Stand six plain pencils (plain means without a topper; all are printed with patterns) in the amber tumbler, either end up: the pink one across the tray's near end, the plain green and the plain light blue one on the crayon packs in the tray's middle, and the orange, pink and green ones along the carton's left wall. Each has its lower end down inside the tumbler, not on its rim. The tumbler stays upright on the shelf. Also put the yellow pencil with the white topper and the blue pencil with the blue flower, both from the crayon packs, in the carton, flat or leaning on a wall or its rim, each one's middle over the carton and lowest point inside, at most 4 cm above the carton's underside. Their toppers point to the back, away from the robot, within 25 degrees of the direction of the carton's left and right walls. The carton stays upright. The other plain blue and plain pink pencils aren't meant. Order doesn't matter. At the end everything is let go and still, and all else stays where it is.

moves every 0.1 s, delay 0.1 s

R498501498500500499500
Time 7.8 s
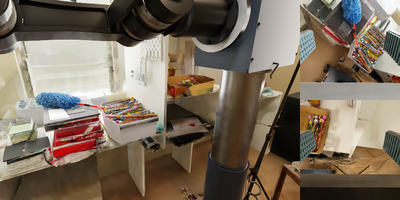C519 R637480529470583547582497558085 L435480389470584546537465586084

R493505492499501494500
R486508486499503489500
R481512480500503484500
R479515476501503482500
R480517474502503481500
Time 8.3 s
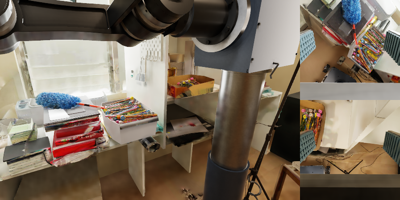C519 R629482522488586550583482552085 L435480389470584546537465586084

R482518475503503481500
R486518477503503483500
R490516481503502487500
R495511488502500492500
R500506495500500496500
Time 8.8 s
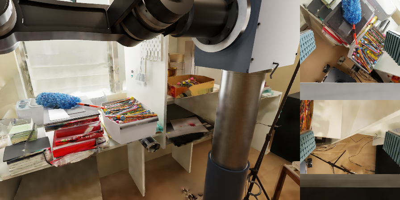C519 R621489512510583555578459547085 L435480389470584546537465586084

R502503498
R502502498
R503502499
R503503499
R502503499
R502502499
R502502498
R502503498
R503503499
R503502499
R502502499
R502503499
R502503499
R500504500
R494509504500501496500
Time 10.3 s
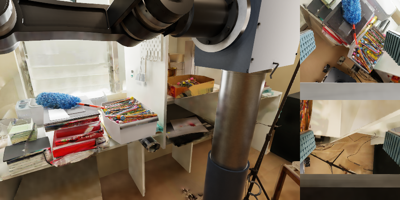C519 R621490512511583554578459547085 L435480389470584546537465586084

R485517509501503492500
R475527511501503489500
R467536510502502488500
R460546505502501488500
R456555498502499488500
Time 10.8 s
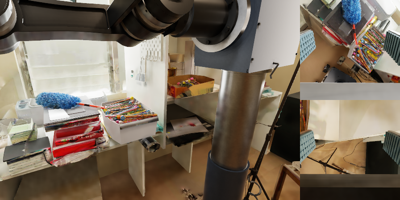C519 R606504517527578557573445541085 L435480389470584546537465586084

R456562489501496489500
R458564479501495491500
R463561473500494493500
R470554470499494495500
R479541472499495497500
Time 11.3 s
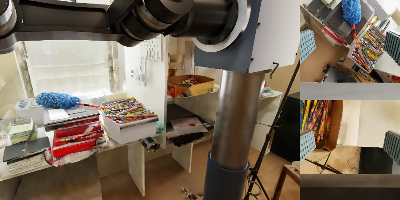C519 R584533508531573561562436544085 L435480389470584546537465586084

R489525480499497498500
R498511491
R502504497
R503501499
R503501499
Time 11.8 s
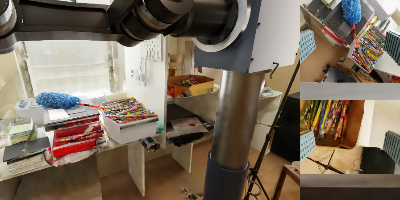C519 R580540503530573562560435547085 L435480389470584546537465586084

R503502498
R503502498
R503501499
R503501499
R503501498
R502501499
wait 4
R497505499497502502500
R487516500491509507500
R472526501484517513500
R458531504479524519500
R447529509477530523500
R442522518478532524500
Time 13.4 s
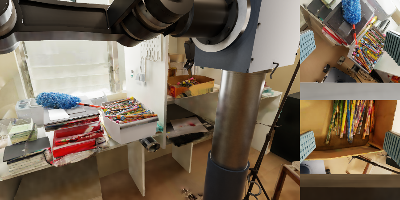C519 R566550505525591533585463539085 L435480389470584546537465586084

R443512526482531523500
R453505528487526520500
R472501521492516512500
R490500509497506504500
R498500501
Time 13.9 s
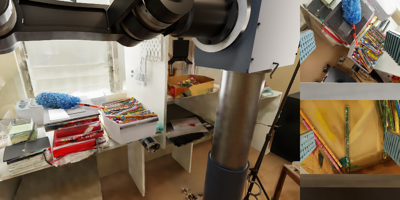C519 R544555517500600503600500502085 L435480389470584546537465586084

hold
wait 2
R500505500500500500495
R499510500500500500495
R499512500501500500495
R500512500501499500493
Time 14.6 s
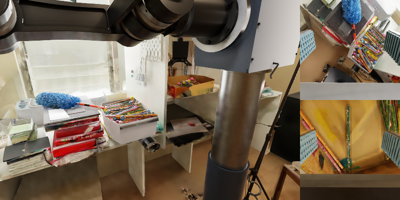C519 R544558516500600503600500502080 L435480389470584546537465586084

R500511501501499500493
R500511501501500500495
R500512500501500500493
R499512500501500500493
R499512500501500500495
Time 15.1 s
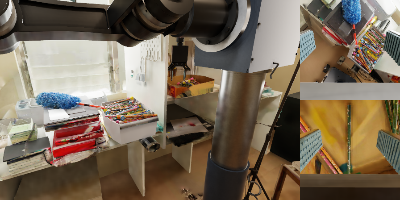C519 R543564516499600505600500503068 L435480389470584546537465586084

R500512500501499500493
R500512500501499500493
R500512501501500500495
R500512501501500500493
R499512500500500500493
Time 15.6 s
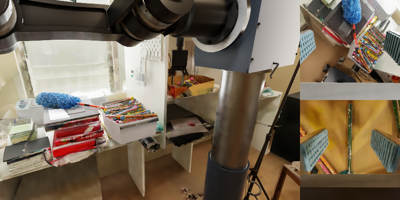C519 R543570517499600507600500504058 L435480389470584546537465586084

R500512500500500500495
R500513500500500500493
R500510500500500500493
R500507500500500500495
R500506500500500500493
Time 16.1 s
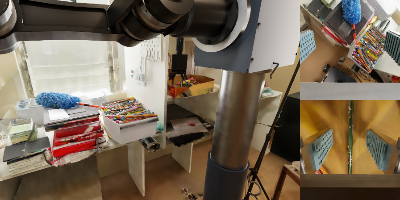C519 R543575517499600507600501504044 L435480389470584546537465586084

R500506500500500500493
R500503500500500500495
R500501500500500500493
R500500500500500500493
R500500500500500500495
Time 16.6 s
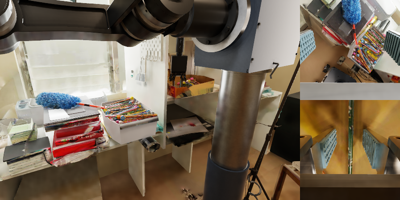C519 R543577517499600507600501504032 L435480389470584546537465586084

R500500500500500500493
R500500500500500500493
R500500500500500500495
R501498500500501500493
R501498500500500500493
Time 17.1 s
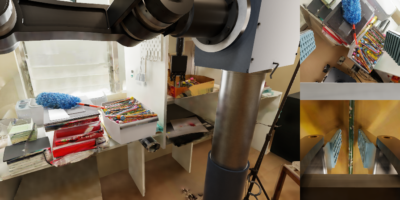C519 R543577517499600507600501504023 L435480389470584546537465586084

R501499500500500500495
R501500500500500500493
R500500500500500500493
R500500501500500500495
R500500500500500500495
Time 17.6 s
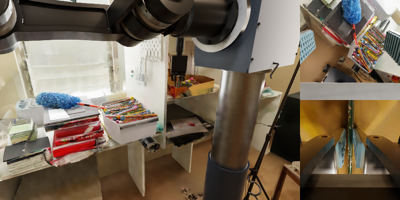C519 R543576517499600507600501504008 L435480389470584546537465586084

R500500500500500500495
R500500500500500500495
R500500500500500500495
R500500500500500500495
R500500500500500500495
R500500500500500500507
hold
R500496503
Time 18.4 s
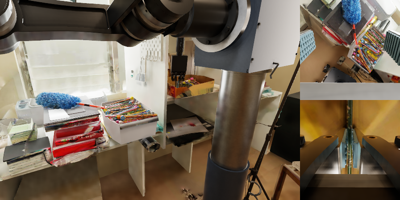C519 R543576517499600507600501504006 L435480389470584546537465586084

R500492507
R500489506
R500487504
R500487503
R500487503
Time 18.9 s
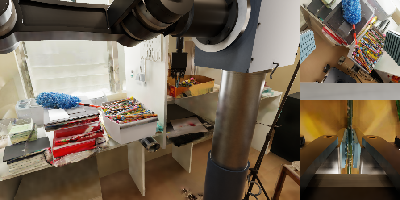C519 R543571519499600507600501503006 L435480389470584546537465586084

R500487503
R499487503
R500492502
R500498501
hold
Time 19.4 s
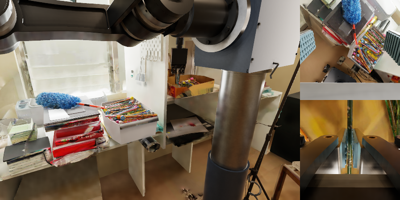C519 R543566520499600507600501503006 L435480389470584546537465586084

hold
R501498501504497500500
R501493505513492499500
R499485509524486499500
R493473510531482501500
R486464508532482504500
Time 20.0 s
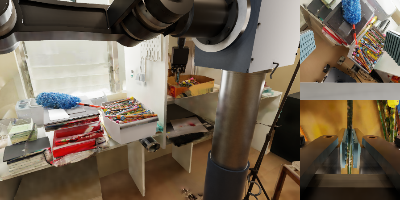C519 R542560523495593537598497522006 L435480389470584546537465586084

R483462503528484505500
R487472499518489504500
R495488499507496502500
R499498500
R500500500
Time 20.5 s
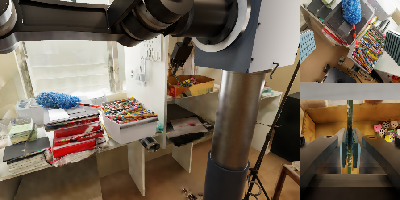C519 R537549523483579559593494536006 L435480389470584546537465586084

hold
hold
R501485508506499502500
R503451523518496505500
R505424530526493508500
R505434522522495507500
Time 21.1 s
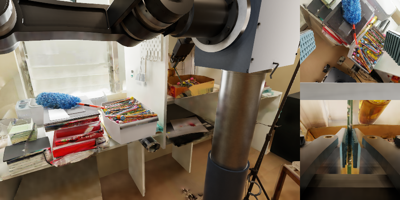C519 R538532530474563573592492539006 L435480389470584546537465586084

R503469510510498503500
R501493502
hold
hold
hold
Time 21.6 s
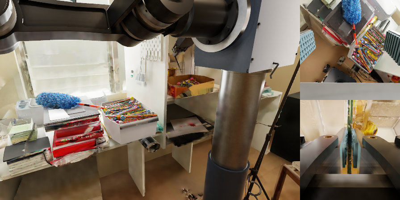C519 R539524533472556578592491539006 L435480389470584546537465586084

R499499503501500501500
R496497513503501504500
R494494527505501506500
R494493538506501507500
R495491546508501509500
R498489550511501509500
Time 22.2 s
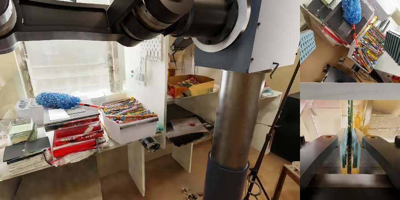C519 R536519548467544584593497538006 L435480389470584546537465586084

R502488551512501508500
R505489549512500507500
R508490545513500505500
R510492538512500503500
R509494529510499502500
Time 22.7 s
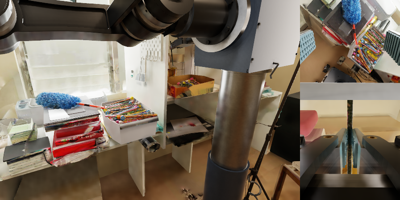C519 R538514570464522591593499537006 L435480389470584546537465586084

R508496521508499501500
R505498512505500500500
R502500504
hold
hold
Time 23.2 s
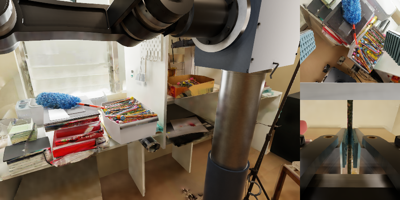C519 R541512578463512592593497538006 L435480389470584546537465586084

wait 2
R500505500
R500510500
R500514499
R500514499
R501514499
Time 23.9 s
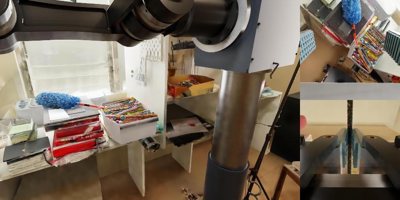C519 R541517577463512592593497538006 L435480389470584546537465586084

R501514500
R500514500
R500514499
R500514499
R500514499
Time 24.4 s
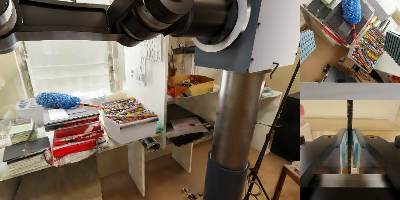C519 R541523577463512592593497538006 L435480389470584546537465586084

R500513499
R500513499
R500514499
R500514499
R500514500
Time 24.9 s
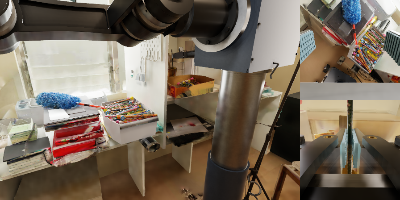C519 R541530577463512592593497538006 L435480389470584546537465586084

R500514500
R500514499
R501514499
R501513499
R500513499
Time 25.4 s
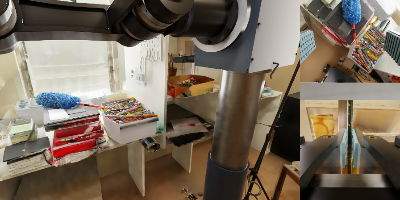C519 R542537577463512592593497538006 L435480389470584546537465586084

R499508499
R500503500499500500518
R500500500499500501518
R500500500500500500515
R500500500500500500505
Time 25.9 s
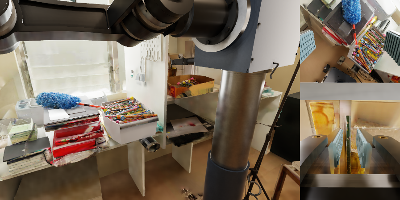C519 R541540576463513592593498538022 L435480389470584546537465586084

hold
hold
hold
R502497496
R504493493
R505491491
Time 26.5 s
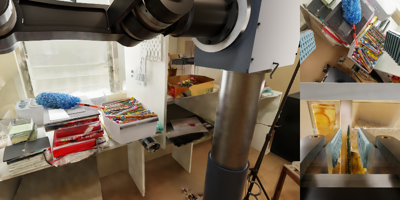C519 R541539575462513592592498538022 L435480389470584546537465586084

R505491491
R504491492500500500495
R504490493500500500495
R504489494500500500495
R504489494
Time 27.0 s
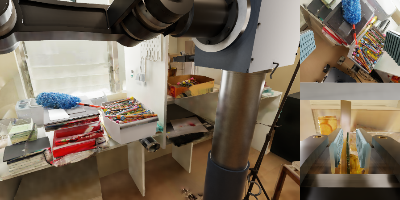C519 R544534570462513592592498538017 L435480389470584546537465586084

R502493496
R501498499
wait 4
R499501500
R498504500498501498500
R498507500495502495500
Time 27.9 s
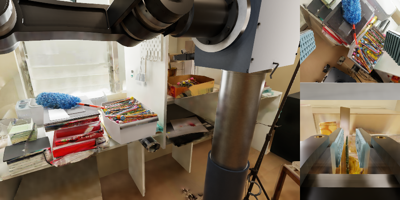C519 R545533570463515592593497538017 L435480389470584546537465586084

R496509499493502493500
R494511496492502492500
R493512492490501491500
R492512487488501490500
R492510483488500489500
